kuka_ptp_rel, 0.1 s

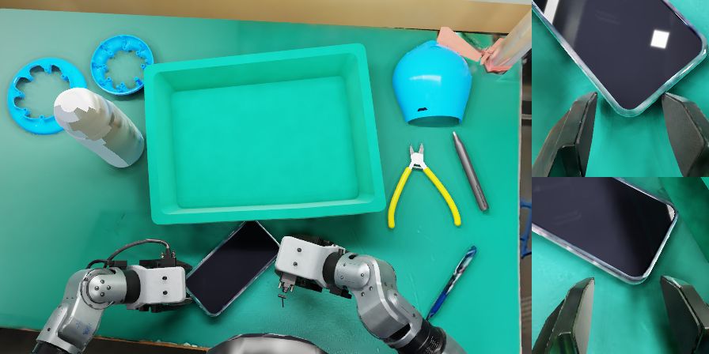R joints -23 -25 36 -31 -7 54 48, 194 8 26, 17 69 -71, 97 -24 -1, 45. L joints 14 68 -4 -19 -12 2 -58, 141 167 14, 6 -63 -77, -100 -9 0, 45. Camera 156 2 865, 20 5 -98, 5 -100 -4

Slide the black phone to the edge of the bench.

R: PTP_REL {A1 -0.31, A2 0.75, A3 0.44, A4 1.28, A5 -0.21, A6 -0.50, A7 -0.40}
R: GRIP(44.5)
L: GRIP(45.2)
